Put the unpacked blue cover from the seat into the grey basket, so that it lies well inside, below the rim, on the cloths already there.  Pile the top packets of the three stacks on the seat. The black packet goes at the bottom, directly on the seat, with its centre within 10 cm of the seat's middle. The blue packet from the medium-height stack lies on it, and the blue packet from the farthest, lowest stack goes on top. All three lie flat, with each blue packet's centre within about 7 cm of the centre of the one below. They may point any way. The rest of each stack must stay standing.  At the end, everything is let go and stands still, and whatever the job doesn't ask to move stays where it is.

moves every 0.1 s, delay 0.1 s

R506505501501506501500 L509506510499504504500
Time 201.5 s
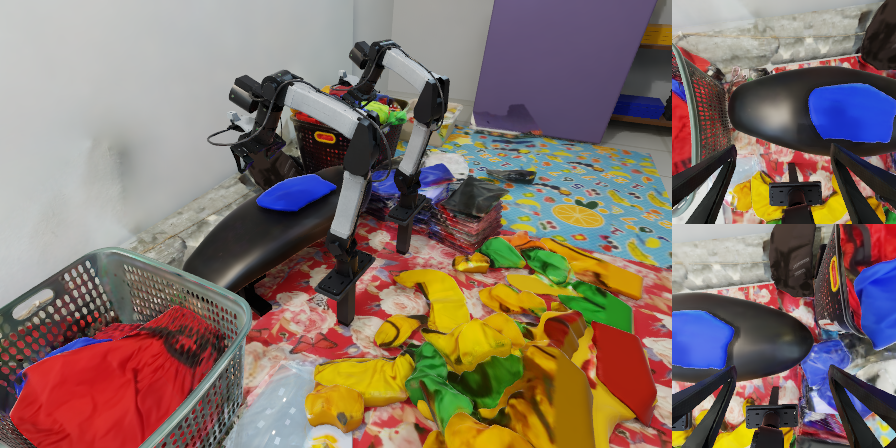C534 R514617601462589526555499584098 L443618492462589525555500584098

R512511501501512502500 L518511520497507508500
R514511501502513502500 L520510521498507509500
R524503504504517503500 L519503522499507515500
R532499510505521504500 L516502522499507518500
R531499510504519503500 L513502519498506516500
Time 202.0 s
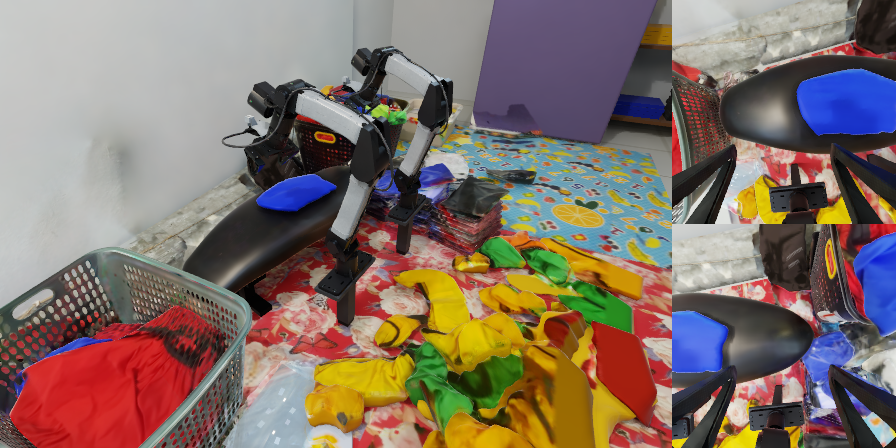C534 R520623601466589530566500575098 L453626501460588526567509574098

R535500509503520502500 L509500517498506517500
R538500509502521501500 L505499515498505518500
R535501508501519500500 L504499511498504516500
R538500506501519500500 L504496510498505517500
R541502504500519500500 L500494507498505518500
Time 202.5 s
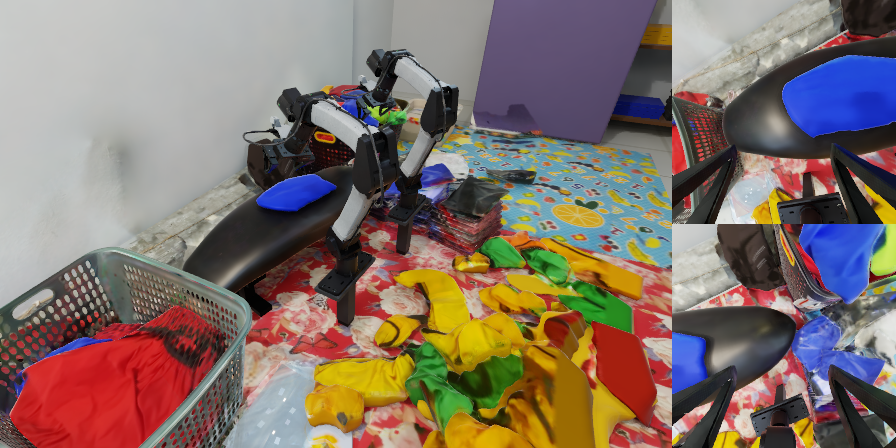C534 R532623605473588539581499559098 L459630508452583527574522563098

R540503502500518500500 L501494505499505517500
R541503499499518500500 L499492504499506517500
R541504497499517500500 L498491503498508519500
R538504496498516499500 L498491504498508517500
R538505493498515499500 L500492505497510518500
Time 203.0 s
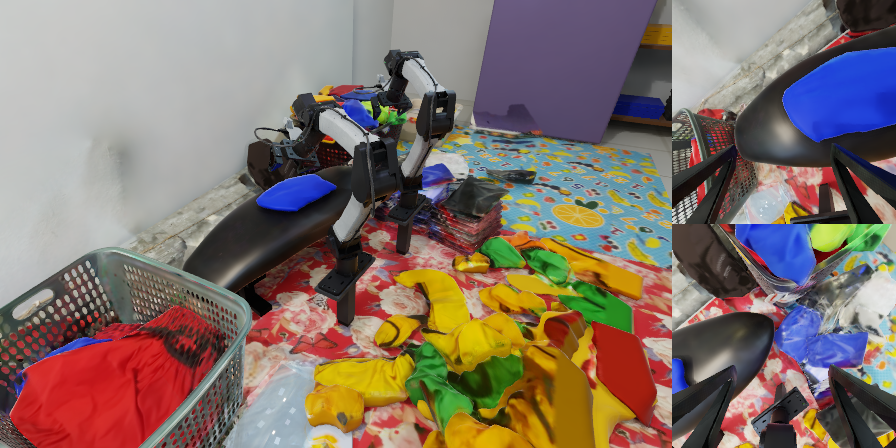C534 R548624609484588546594499534098 L461632510442576529576537554098

R539506492498515500500 L500491507497510518500
R536507490497513500500 L501492507497510517500
R535506489498513501500 L503492510497510517500
R534506489498512502500 L505494512497510518500
R530506488498511502500 L505494512498509517500
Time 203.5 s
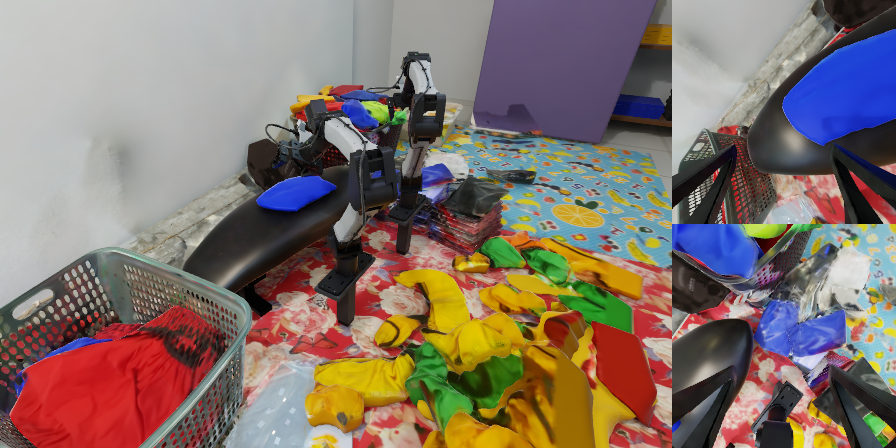C534 R565626610497588547600498509098 L464633513435568534576553539098

R530506488499512502500 L506495514498509518500
R530507488499512502500 L507494516499509519500
R528506489500511502500 L507493515499508517500
R529505491501512502500 L508494518499508517500
R531505492502513502500 L510494521499508518500
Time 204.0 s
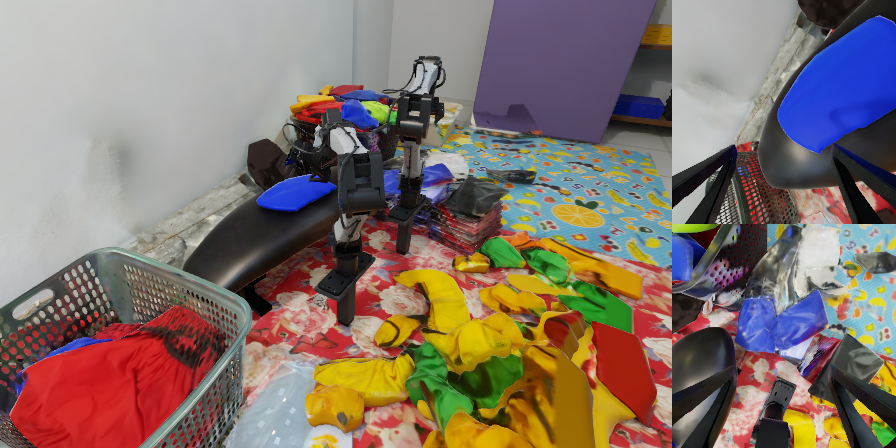C534 R581629606507589544599499485098 L470636520431560540571567522098

R527504494502511501500 L509496519499507516500
R525504496502510501500 L509498521499506516500
R521504498503509501500 L508497520500505515500
R521505499502509501500 L509497521500505514500
R518505500502508501500 L508496518500504512500
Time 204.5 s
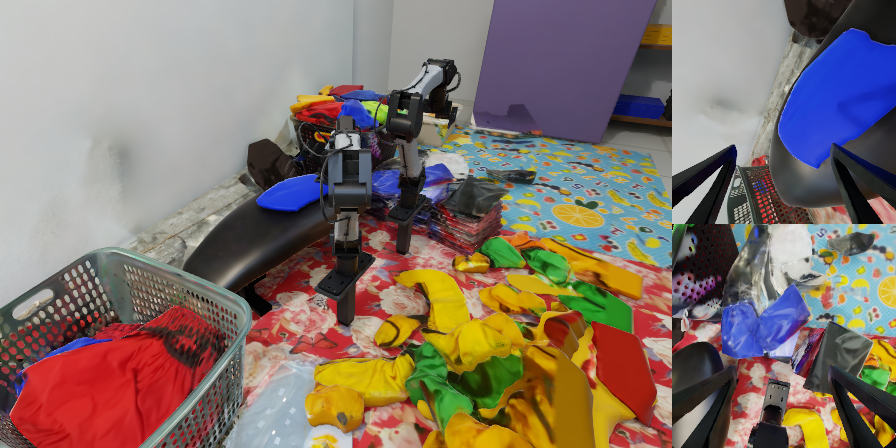C534 R593631603516589542594500466098 L476639528428551547561579509098

R512503501502505501500 L503493512501502509500
R510503500502506501500 L500492507502500507500
R509502500502506501500 L498492503502499505500
R509503500501507501500 L498494501502499504500
R510503499501508501500 L499495500501499503500
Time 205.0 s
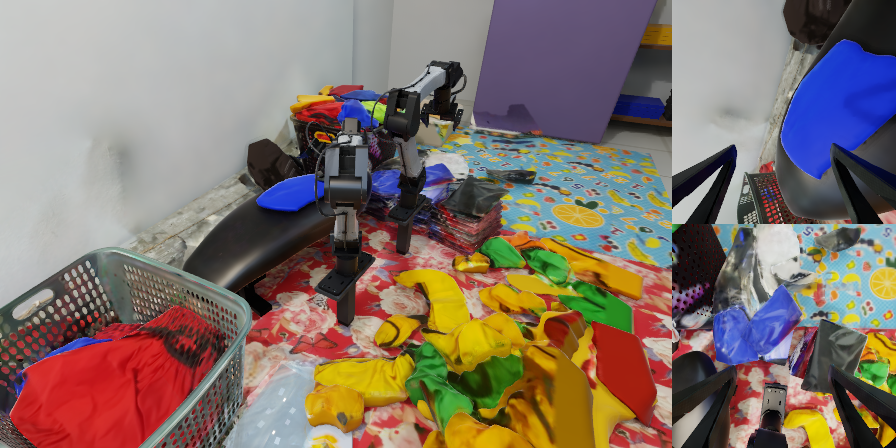C534 R598632602519589541591500458098 L477639532426546550556583506098

R510503498501509500500 L499496500501499503500
R511503497501510500500 L499495500501499503500
R510503498501509500500 L499496500
R508502498500507500500 L499497500
R506501498500505500500
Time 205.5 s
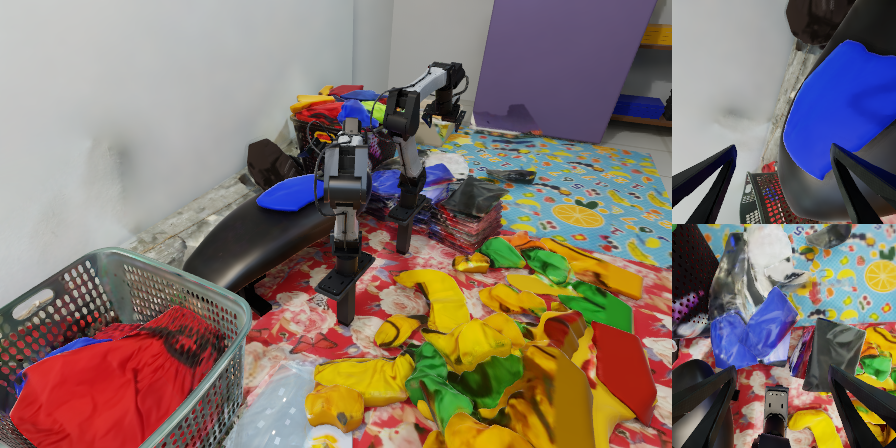C534 R601633602522589541588501452098 L477638532425544550554584507098

R504501498500504500500
R504501498500503499500
R504501499500503499500
R503501499500503499500
R502500499
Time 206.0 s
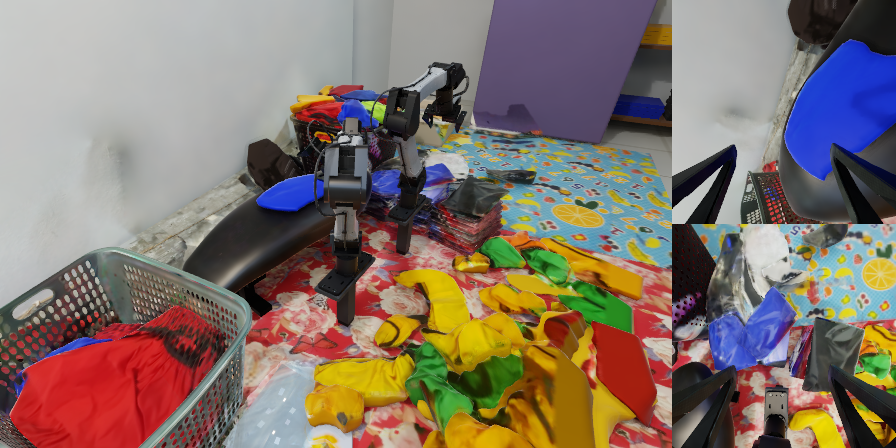C534 R602633602523589540586500450098 L477638532425543550553584508098

hold
hold
hold
hold
R508510496495503500500 L508508504502501504488
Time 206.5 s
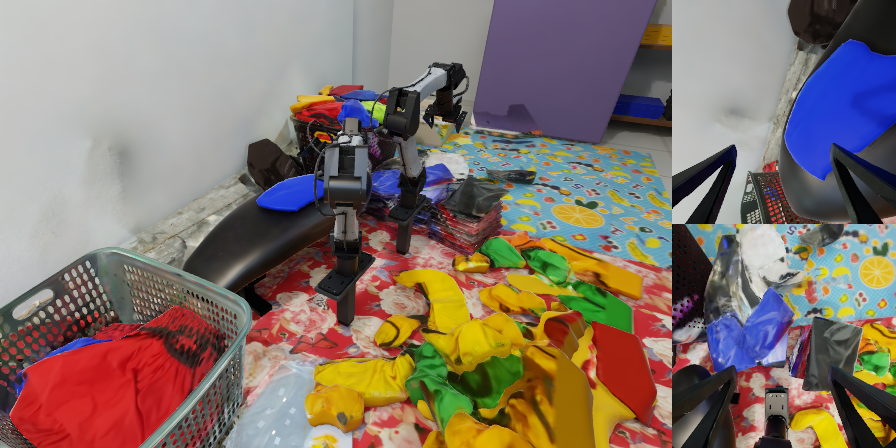C534 R602634602524589539585500448098 L477638532425543550553584508098

R517520493489507500500 L516516508504503508488
R525531490484511499500 L524521508504504514481
R529536490481513499500 L526517507505503518487
R523527491485511498500 L517505505507501515493
R525524490487510497500 L516505505505500514487
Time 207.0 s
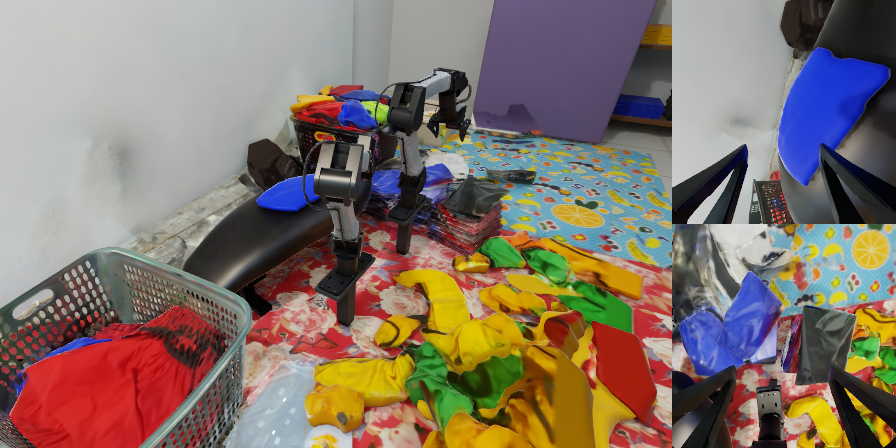C534 R608643600526594523580492441098 L486648534425534556542591501075

R527526489487510497500 L516509506503501514487
R528529488486510498500 L519516506500502514493
R529532488484510498500 L520522506498503513488
R530531487484510497500 L518521508498503511488
R530530487485510497500 L518521509498503509493
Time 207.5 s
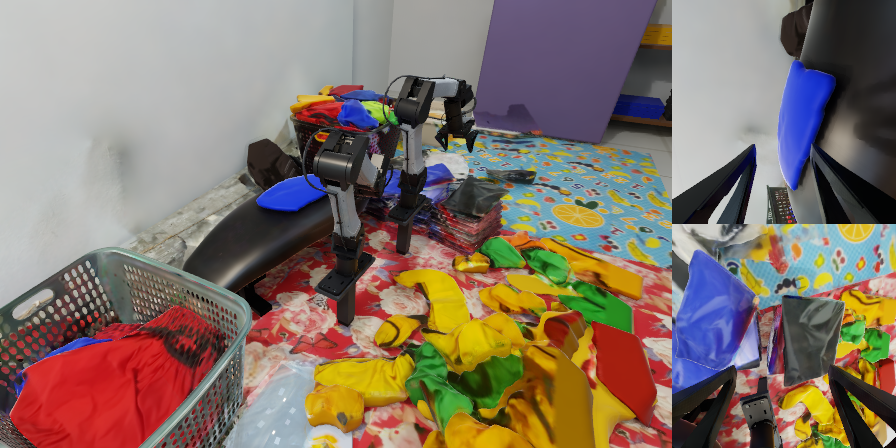C534 R618654597530595503572480434098 L494657536424522561525597495054

R530530486483512497500 L517522510497504508494
R529530485480513498500 L516523511498505507494
R521520488484510498500 L512520511499505506500
R513507492490506498500 L509515511500504505500
R509493496496503496500 L506505511503503502500
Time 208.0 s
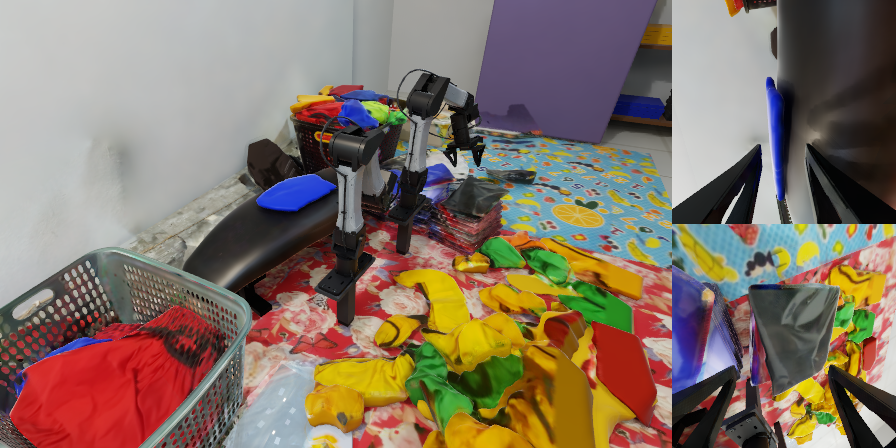C534 R627668593529593479563465431098 L501670539426519565512598485046

R507491498498502497500 L505500510504503500500
R505492498498501498500 L503499507503502500500
R505492499 L502499505
R503494498 L495501508
R500498497 L489502512
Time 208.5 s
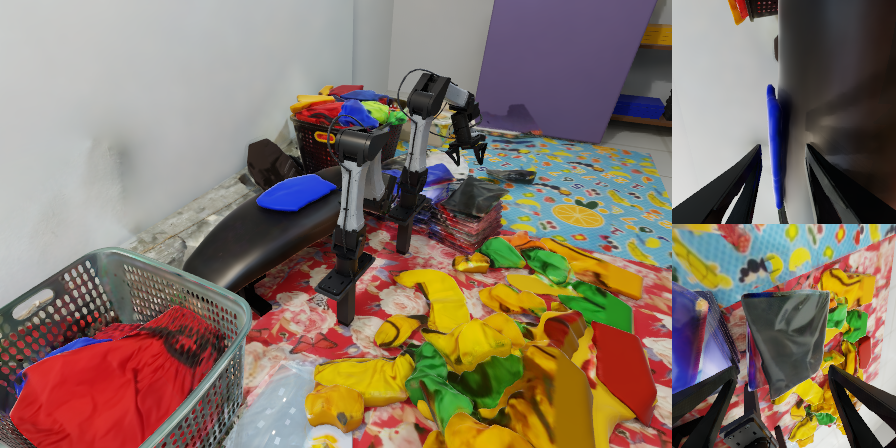C534 R630666593533592479561463430098 L502669542428516567511599488046

R497501495498501502500 L486502516
R496502496498500503500 L485500519
R496502497 L486498520499503499500
R497502498 L486499521498503499500
R498501500 L487500521498503499500
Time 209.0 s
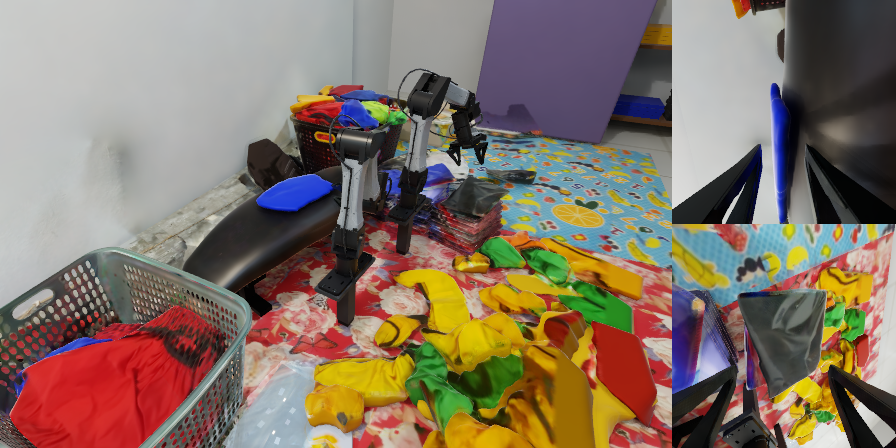C534 R630665592532592478561462430098 L496668545426515566511599490046

L488502522497503499500
L491503520497504500500
L494505517497504500500
L497506513496504500500
L499507511496504499500
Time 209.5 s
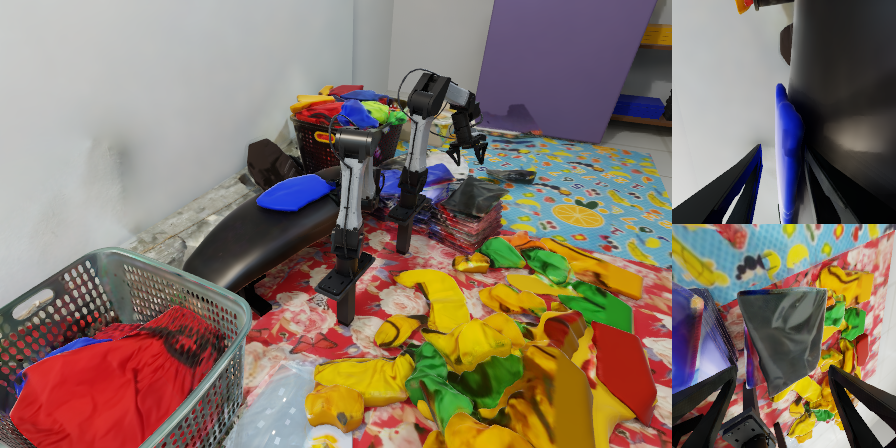C534 R629665592532592477561462430098 L492666549426514565510599491045

L499503511497503499482
L499499511497503499482
L500495510497503499474
L501490510498503499483
L501484511500503498479
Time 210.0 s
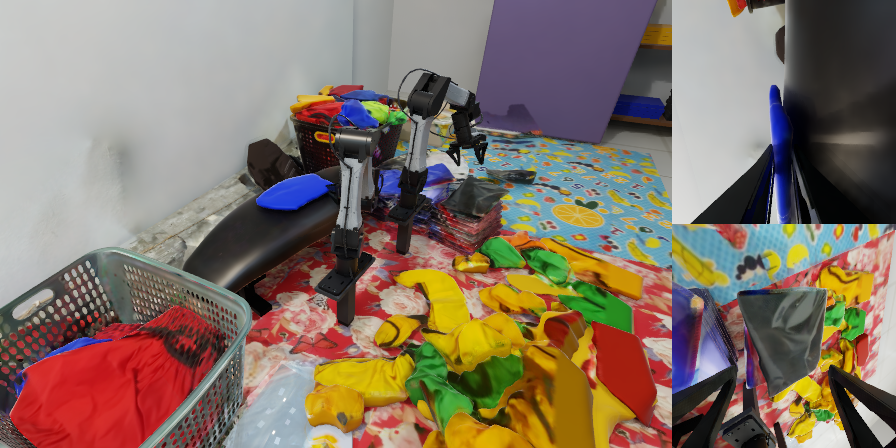C534 R629665592532592477561462430098 L492668549426516566510599487017

L501480511501502498486
L502478511501503498492
L502478509500503499493
L502471509500502499493
L501468510
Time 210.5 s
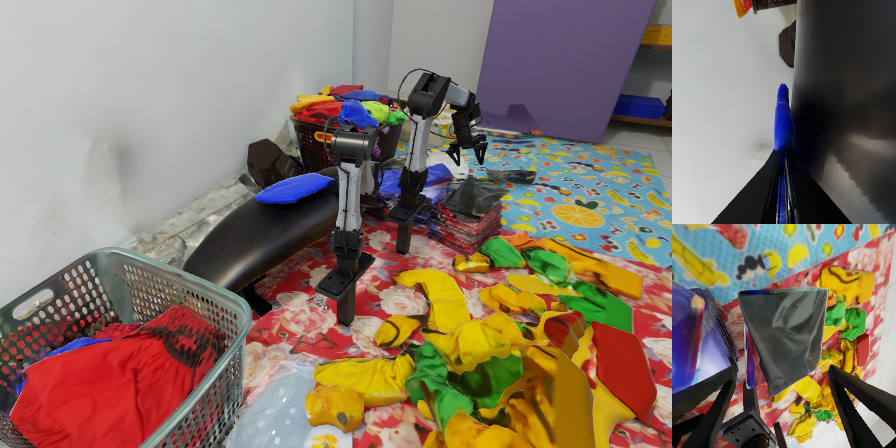C534 R629666592531592477561462430098 L492661549427516566510599488006

L501470510
L501476508
L500480507
L500481507
L501480507
